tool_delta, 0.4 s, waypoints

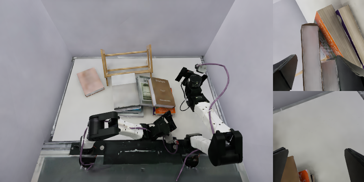R 314 728 553, 23 22 95, 94 19 -27, 86. L 181 857 345, 66 45 60, -47 87 -13, 63. Camera 956, 0 85 52, 100 0 0

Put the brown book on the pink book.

L468488533506498501501
